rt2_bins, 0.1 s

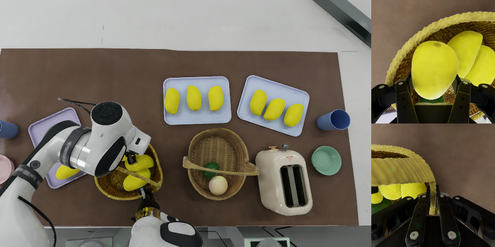R 313 117 76, 31 14 -94, -87 -36 -34, 11. L 466 196 71, -25 7 -97, -90 -38 20, 62. Camera 454 -4 851, 16 -2 -99, 0 -100 2

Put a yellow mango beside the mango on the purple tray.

0 128 128 128 128 128 128 254 128 128 128 128 128 128 191
